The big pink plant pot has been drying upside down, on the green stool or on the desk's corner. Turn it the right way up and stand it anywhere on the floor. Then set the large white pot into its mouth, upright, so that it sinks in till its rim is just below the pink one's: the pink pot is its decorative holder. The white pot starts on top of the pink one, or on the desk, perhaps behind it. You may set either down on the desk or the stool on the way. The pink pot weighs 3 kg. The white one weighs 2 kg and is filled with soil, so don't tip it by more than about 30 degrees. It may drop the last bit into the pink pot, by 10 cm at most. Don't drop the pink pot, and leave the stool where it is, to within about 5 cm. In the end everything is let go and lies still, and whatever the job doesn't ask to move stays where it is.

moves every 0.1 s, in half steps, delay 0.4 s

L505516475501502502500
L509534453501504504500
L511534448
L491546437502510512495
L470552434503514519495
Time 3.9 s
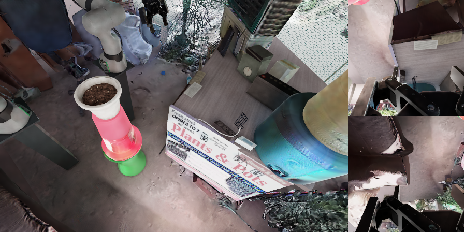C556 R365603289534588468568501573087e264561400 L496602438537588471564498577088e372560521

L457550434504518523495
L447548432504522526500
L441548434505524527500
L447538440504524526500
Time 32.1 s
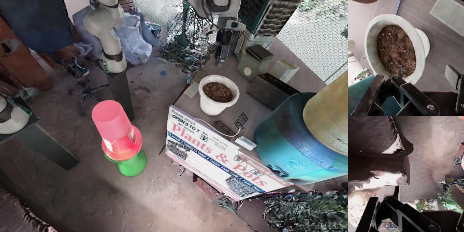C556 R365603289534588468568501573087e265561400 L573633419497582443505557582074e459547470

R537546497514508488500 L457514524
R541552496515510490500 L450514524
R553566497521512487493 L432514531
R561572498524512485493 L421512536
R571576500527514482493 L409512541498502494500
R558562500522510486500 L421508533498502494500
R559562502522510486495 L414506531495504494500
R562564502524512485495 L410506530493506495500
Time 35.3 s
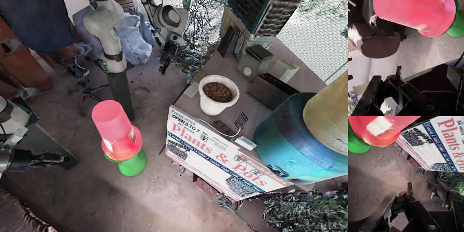C556 R408675305566571524574432499048e321537345 L497660430469565431518575563079e431536485

R506592526529510504492 L452582465480510504500
R506584526531510502492 L453580464479510503500
R505582527534512503494 L458582463479510503500
R506580529537512503495 L460586463479510503500
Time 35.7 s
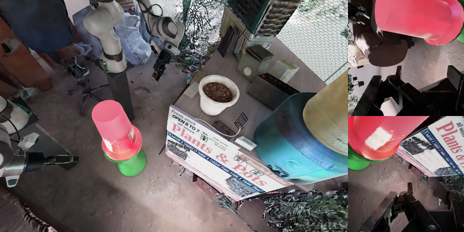C556 R410687311567567532573434486048e345544350 L488670425462558428519581555079e440538480

R508576528534512503495 L465584465479510503500
R505578527535510504495 L466588466479510503500
R505578527535510504500e561584451 L467592468477508501500
R505574527535510504500e552584447 L468590469477508501500
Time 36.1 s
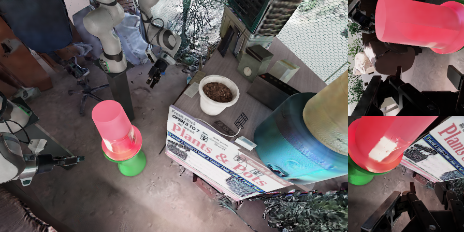C556 R411699316568562540573437473038e361554349 L480681421455549426520587546079e453543472

R505574527538510504495 L469592473476506502505
R504572526538510504500 L471594475476506502505
R502570524536510506500 L473590478476506502500
R501572526536508506500 L475594480474506504500
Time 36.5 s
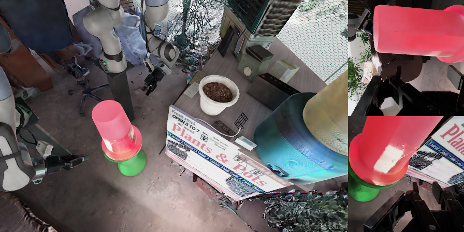C556 R411710322568555548573445461031e371566344 L473692417447540425520591535079e466553464

R501572528536508506500 L476598481473506502500
R499570527536508506500 L479596484473504502500
R496570527538506507492 L484602487477504501500
R495570525539506509492 L488604492480502501500
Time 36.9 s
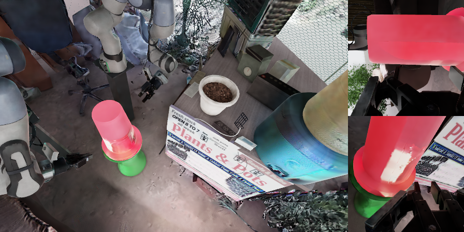C556 R411720327568548556573454449026e378578337 L466704413440530426518595524084e479568458

R494566524538504507492e504592446 L490600495484502500500
R492564525539502509494e499594446 L496600495489502499500
R488562526539500509495 L500600497492500497500
R487558524539500509495 L503596500495500497500
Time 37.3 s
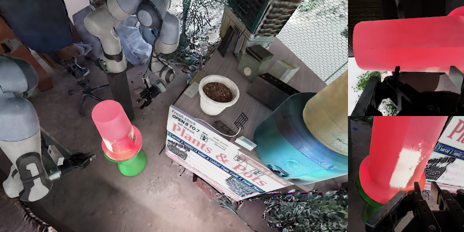C556 R411730333568540562573466441022e381591332 L463717411436520426516598512084e489586456

R484562524538498510495 L504598502496500495500
R482568528538496510495 L504602502
R482568528538494510495 L504602502
R484580521529494507495 L503602503
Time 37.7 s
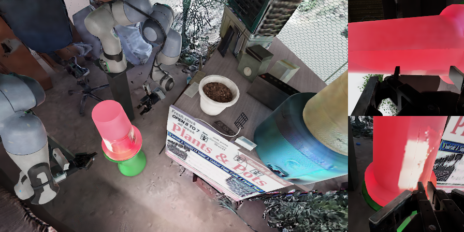C556 R410739337568531566573480435013e382604325 L462732409435515426514599508084e493602455

R486588514522496505500e468604462 L503602503
R487588509515496503500e462596462 L501598504
R491570505511498501500 L501580504
R492560499507498502500 L500568506
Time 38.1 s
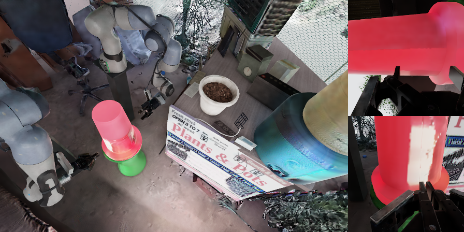C556 R409749340566524571574494433008e381618321 L463745407435514425514599506084e495616455

R493550498505498503500 L501554507
R493544501504496505490 L501544507
R494538505504496505496e473532478 L499536508
R494532505e474526475 L498530510
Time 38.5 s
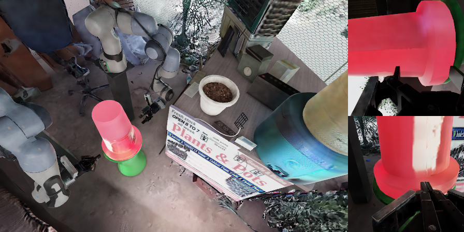C556 R408761342566519573574498433003e377632318 L464757406435514425515599505084e494628456

R494526502 L496528511
R493522498 L496526511
R490522501 L495524510
R490522503 L495524510
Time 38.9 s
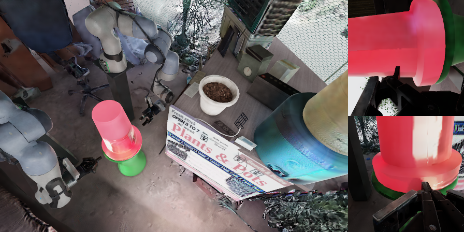C556 R408768342565519573575499434000e375638316 L464762406435514425515599505084e494634457

R490520506e477516480 L495522510
R492514506e480510480 L493518511
R493506504 L493516511
R493502501 L493512511
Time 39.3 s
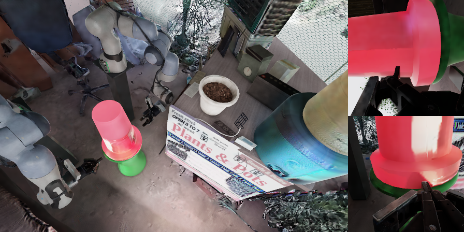C556 R408771341566519573574499433000e372641314 L465764406435514425515599505084e493636458

R490500501 L495510512
R491500502 L495508512
R495500504 L493508514
L493508511
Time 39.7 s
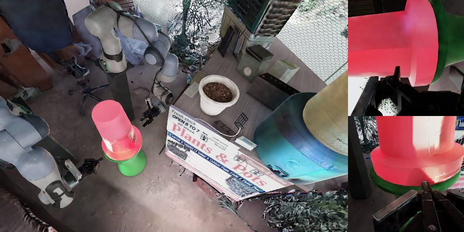C556 R408773342565519573575499434000e371642313 L465766406435514425515599505084e493638458

L494504508
L494500505
L494498502
L496496501
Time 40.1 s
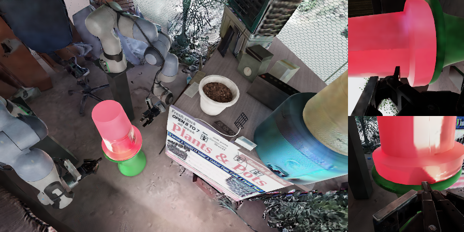C556 R407773342565519574575501434000e370642312 L465767406435514425516599505084e493638458

L497496500
L500494500
L500496500
L503496500
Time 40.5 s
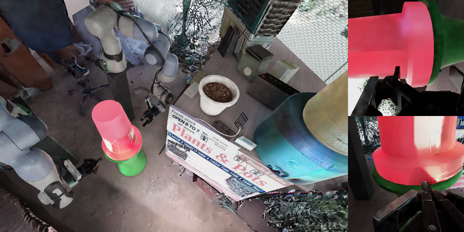C556 R407773342565519574575501434000e370642312 L464767407435515425516599506084e493639459

L503496500
L503496500
L503496500
L500496500
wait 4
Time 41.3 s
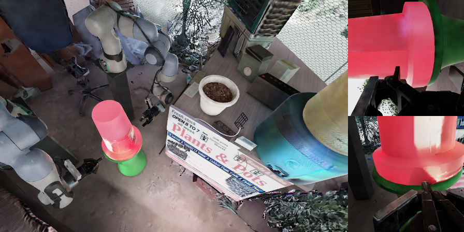C556 R407773342565519574575501434000e370642312 L464767407435515425516599506084e493638459

hold
hold
R509502508 L488506486495500504500
R518506518 L475508474494500508500
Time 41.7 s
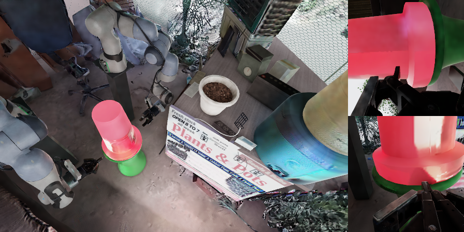C556 R407773342565519574575501434000e370642312 L464767407435515425516598506084e493638458

R526510528 L463512463489500512500
R534512534 L454520458488502513500
R532508531e502502506 L464522470489502512500
R528506526e503500503 L480522483492502509500
R521502522 L495518494495500507500
R517494517 L503514500497500505500
R515492511 L506510500
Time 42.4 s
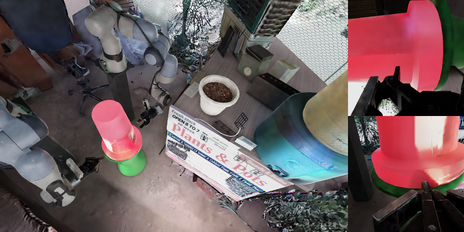C556 R409774345565518574575501434000e370642312 L459766402435511425513599503084e492640458

R513490510 L506508500
R515488511 L504510502
R517488514 L503510503
R519486516 L503508503
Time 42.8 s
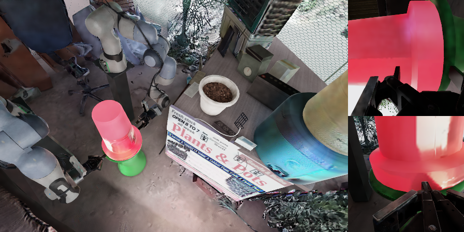C556 R412775348564519574575501434000e370643313 L457767401435508425512599501084e491643458

R520486517e501484492 L501504502
R520484520e501482492
R521482522
R521482522 L500496500
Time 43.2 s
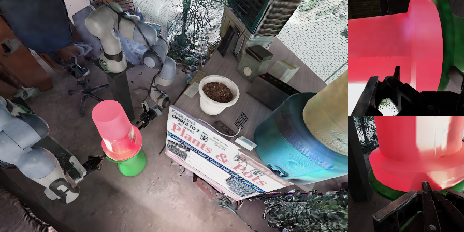C556 R412775348564519574575501434000e370642313 L457768401435506425510600500084e490645458

R522480523
R524480525 L500496500
R525478526
R526478528
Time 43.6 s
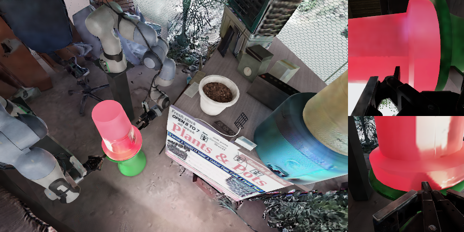C556 R412775348564520574576501435000e370642312 L457769401435506424509600500084e490646459

R527476529
R529476531
R530474532
R531474534
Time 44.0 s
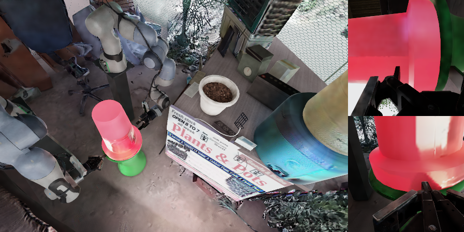C556 R412775348564520574576501434000e370641312 L457769401435506424509600500084e490646459

R533472535
R534472537503502495500e506482498 L497498500
R535472538503502495500e506482498 L496498501
R537470540503502495500 L496498501
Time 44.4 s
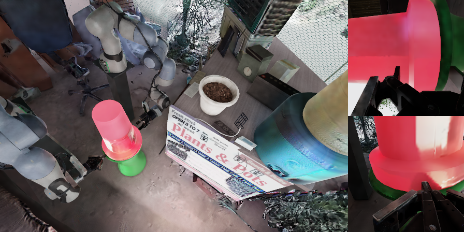C556 R412775348564521574576501434000e370641312 L458769401435506425509600500084e490646459

R538470541505502493500 L496498501
R539468543505500493500
R540468544505500493500
R540468544505500493500
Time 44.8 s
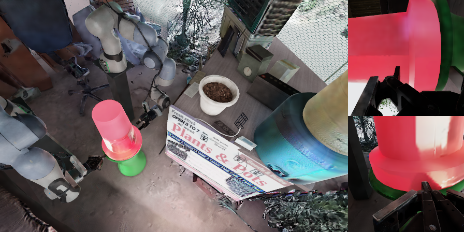C556 R412775348564522574575502434000e370640311 L458769401435506425509600500084e490646459

R538468544503500495500
R538468544503500495500
R538468544503500495500
R538468544503500495500
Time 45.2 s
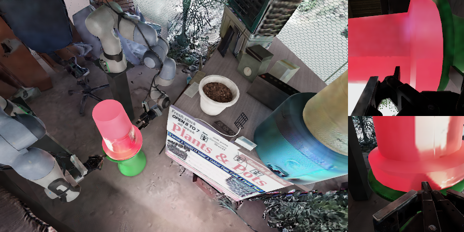C556 R413774349564522574575502434000e370640311 L457768401435506425509600500084e490646459

R537468547505500493500
R537468547505500493500
R537468547505500493500
R537468547503500495500
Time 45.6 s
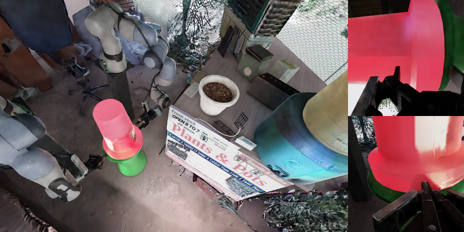C556 R413774349564522574575502434000e370639311 L457768401435506425509600500084e490645459

R536468545503500495500
R536468545503500495500
R537468547503500495500
R536468545503500495500
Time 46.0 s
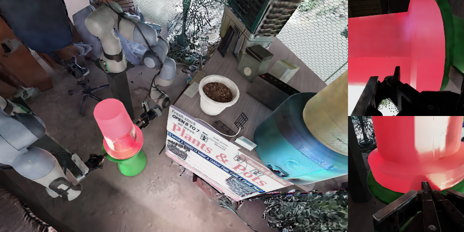C556 R414773350564521574575502434000e370639311 L457768401434506425509600500084e490645459

R535470547505500493500
R535470544505500493500
R535470544505500493500
R535470544505500493500
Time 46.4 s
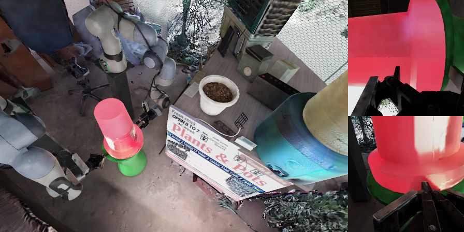C556 R415773351564522574575502434000e371638311 L457769401434506425509600500084e490645459

R534472542505500493500
R534472542505500493500
R534472542505500493500
R534472542505500493500
R534472542505500493500
R534472542505500493500
R534472542505500493500
R534472542505500493500
R500500500500500500500
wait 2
R504498505
R504498505
R504498505
R504498505
R503498503
